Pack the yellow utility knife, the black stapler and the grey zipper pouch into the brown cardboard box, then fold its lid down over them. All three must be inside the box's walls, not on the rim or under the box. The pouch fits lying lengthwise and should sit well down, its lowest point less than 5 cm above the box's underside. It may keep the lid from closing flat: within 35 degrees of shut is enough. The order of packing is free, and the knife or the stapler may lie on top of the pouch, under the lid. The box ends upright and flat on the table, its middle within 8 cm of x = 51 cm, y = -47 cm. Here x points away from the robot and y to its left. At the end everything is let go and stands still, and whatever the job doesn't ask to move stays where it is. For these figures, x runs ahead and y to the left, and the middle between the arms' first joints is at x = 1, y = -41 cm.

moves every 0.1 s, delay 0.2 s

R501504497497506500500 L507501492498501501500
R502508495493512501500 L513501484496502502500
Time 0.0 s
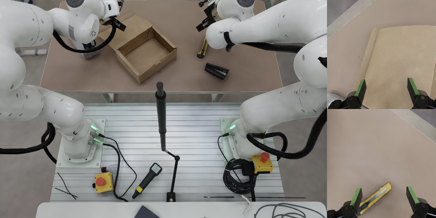C568 R550708445480585549577483561082e600600321 L443708443519586548583512446082e394601318

R502510493491514500492 L519500478495503503493
R502509495491515500492 L518498479495503503493
R502510494491515500491 L519500479494502503492
R502510494491515500500 L520500479494502503500
R502510494491515501493 L519500479494503503494
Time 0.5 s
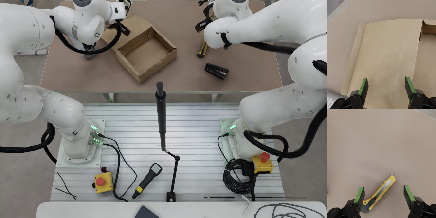C568 R551712441488590541590492544073e597600321 L450709435517590540580511442074e393602315

R502510494491516500500 L518500479494503503500
R502510494491515500493 L518500479494502503492
R502510494491515500500 L520500478495502503500
R502509494491515501493 L519500478495503503494
R501510493491515501500 L519500478494503503500
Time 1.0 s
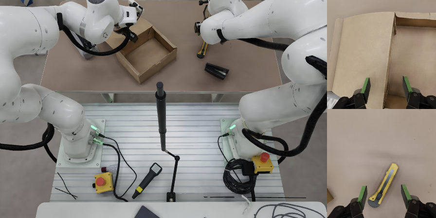C568 R552718438496596528598499518063e594600325 L459710424513594530577509437065e394602313

R500510493491515501493 L519499479494502502494
R501510494491516501500 L520500479494502502500
R501510494491515501493 L519501479494503503494
R502509494490515501500 L519501479494503503500
R501509493491515501494 L520500480494503503493
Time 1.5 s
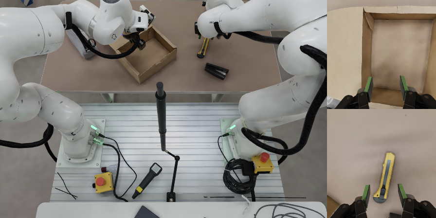C568 R553723434500599513599502489053e593601330 L469710412510598520573507432056e394602313

R501508494492514501500 L520501479494503503500
R500505496495507500500 L520500479494502503494
L520500479495502503500
L512500488497501502500
L510500490497501501500
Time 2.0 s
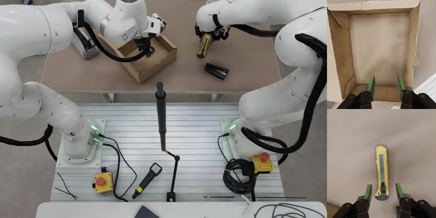C568 R554727431500600500595500469046e593601336 L478711401505599509569504428047e397602316

L509500490496502501500
L512500487496502502500
L509500491
L506500494498501501493
L505500494498501501493
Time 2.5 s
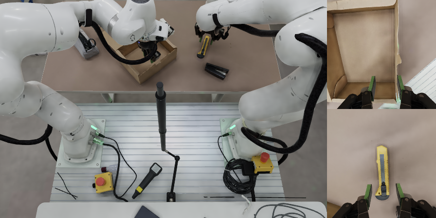C568 R554727431500600500595500469046e593601336 L484711395502600504567502426046e399601318

L506499494498501501495
L507500494
L506500494499501500500
L506500494498501500500
L504500496
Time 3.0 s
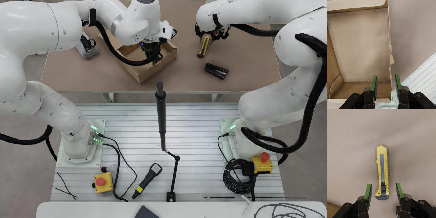C568 R554727431500600500595500469046e593601336 L486711392500600501566501425038e400601319

L502499498
hold
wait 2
R500508501 L501509499
R500516501 L501518500
R500523502 L502526501
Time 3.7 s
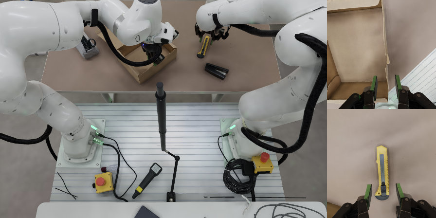C568 R554727431500600499595500469046e593601337 L487712391500600500565500424038e401601321

R500523502 L502526502
R500516501 L501518501
R499511501 L500513501
R499505501501501500460 L500506502501499501462
R500503501501501500460 L500503502501500501462
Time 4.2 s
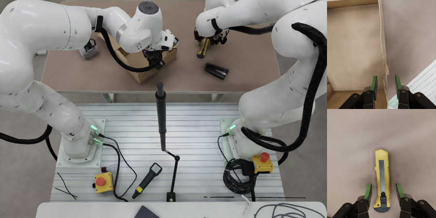C568 R554736431500600499595500469046e593603343 L488722390500600499565499424038e404602325

R500502500501500500460 L501501501500500500466
R500501500500500500467 L500500501500500500476
R500501500500500500476 L500500501500500500486
R500501500500500500476
R500491500500500500476 L500497501
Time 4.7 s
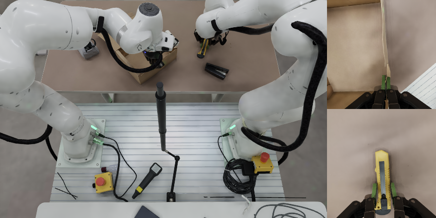C568 R554737432500600500595500469024e593603343 L488723390500600500566500425004e404602325

R500483500 L500494501
R500478499 L500492501
R499485498 L499494500
R499491499 L499496500
R499492500 L499496500
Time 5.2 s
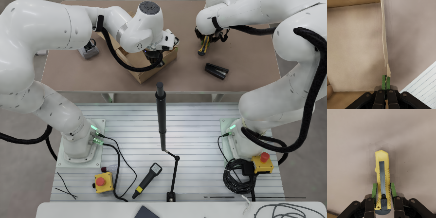C568 R554731432501600500595499469024e593602340 L488721391500600500566500425003e404602325

R500489500 L500495500
R500490499 L500495500
R499492499 L500496500
R499492499 L499496499
R499491499 L499496499
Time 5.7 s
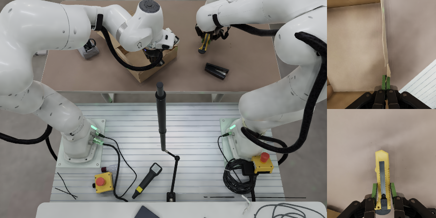C568 R554727432501600500595499469024e593601337 L488720391500600500566500425003e403602324

R500494499 L500497499
R499497499
hold
hold
hold
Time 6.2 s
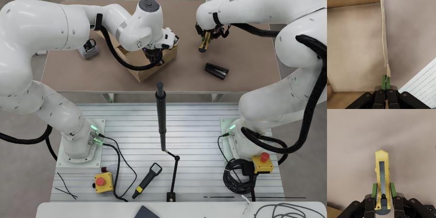C568 R554725432501600500595499469024e593601335 L488719391500600500566500425003e403602324

R500488499501494499490 L501499507500507500498
R500476500501488498490 L503499514500513500498
R501466501502484496490 L504500520500516500498
R501467503502482496490 L504501521500517500498
R500471507502483496490 L504500520500517500498
R500472509502483496490 L503500521500517500498
R500471515502483496490 L504501520500517501498
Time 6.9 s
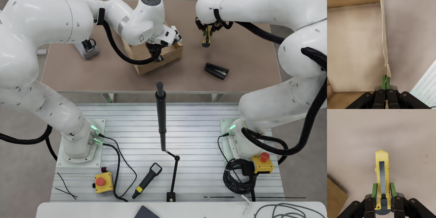C568 R554712433505600504600496494024e593601329 L489719398500600500544500410003e406602329

R500471518502482496490 L504501521500517501498
R500475522502482496490 L504499520501517500498
R498479524502483496490 L503499521500517500498
R498489525502483496490 L503500520500517500498
R498495525502482495490 L504501521500517500498
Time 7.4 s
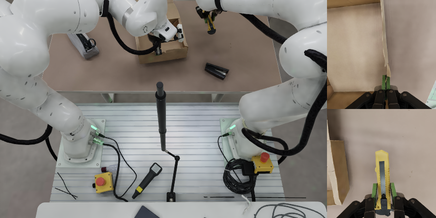C568 R553698441509599510596488526024e594601329 L492719408500600500514500401003e409603336

R499501520502482495490 L504501521501517500498
R498503516502483496490 L503500520501517500498
R499505512502483497490 L504503517500516500498
R499506513503482496490 L503507515500514501498
R499509514503482496490 L501510510500508501498
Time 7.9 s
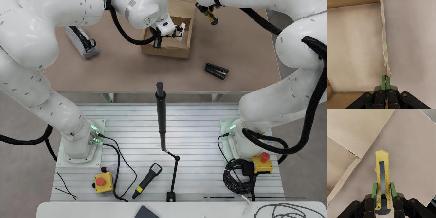C568 R552697451512598517581480555024e593601335 L494719417500600500482500402003e412605342

R499510514503482496490 L501511506
R499511513502483497490 L501507503500500499528
R500511513502484497490 L500504502501500499528
R500507507502491498490 L499501501501500500524
R500502503 L499501499500500500514
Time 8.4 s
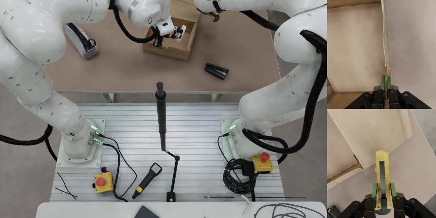C568 R552702458512596524558473577024e593602339 L495723421500600500473500404011e415607347

R500497499 L500492500500500500505
R500496500 L500484500
R500497500 L499479500
L499483499
L500489499
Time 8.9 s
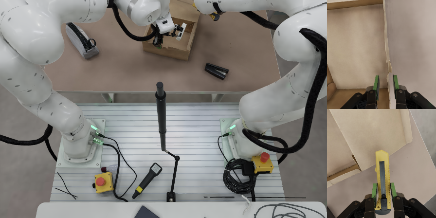C568 R552702459512596526554471579024e593602340 L495719421500600500473500404030e414606345

R500498500 L500491500
L500494499
L500495499
L500495500
R500499499 L500493500
